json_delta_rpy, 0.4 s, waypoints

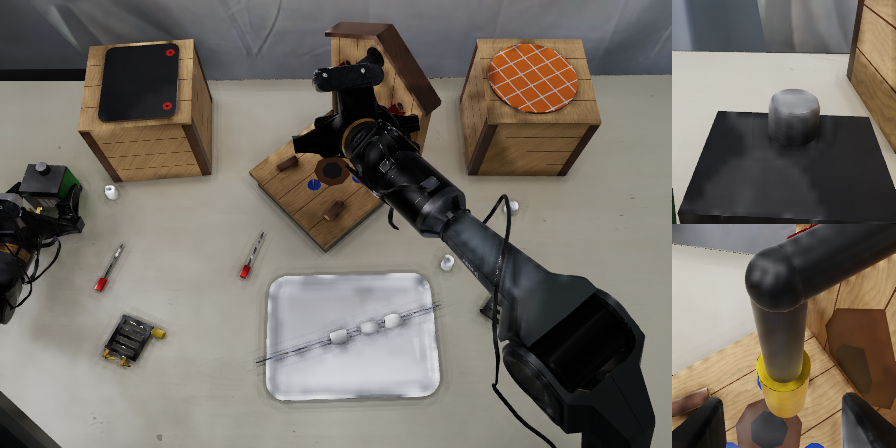R 481 -5 211, 72 16 -68, 21 -98 0, 47. L 469 493 47, 96 -5 -27, -5 -100 0, 85. Camera 4 6 852, 45 0 -89, 0 -100 -1

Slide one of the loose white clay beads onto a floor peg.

{"right": {"position": {"x": -39.9, "y": -23.0, "z": -36.4}, "rotation": {"roll": 5.5, "pitch": 6.3, "yaw": 5.1}, "grip": 0.49}, "left": {"position": {"x": -46.3, "y": -3.6, "z": 11.3}, "rotation": {"roll": 0.5, "pitch": 0.9, "yaw": 0.4}, "grip": 0.88}}
